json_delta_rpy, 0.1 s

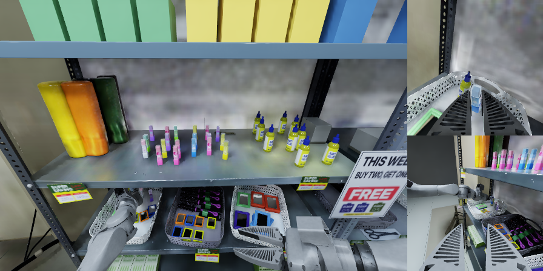R 330 -85 279, 35 87 -36, 93 -37 0, 50. L 687 386 108, 86 30 -41, 42 -88 24, 24. Base. Camera 54 23 749, 89 0 -45, 0 -100 0

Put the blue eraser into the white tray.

{"right": {"grip": 0.42}, "left": {"position": {"x": 1.0, "y": 9.6, "z": -12.8}, "rotation": {"roll": 2.5, "pitch": 2.4, "yaw": -0.1}, "grip": 0.16}}
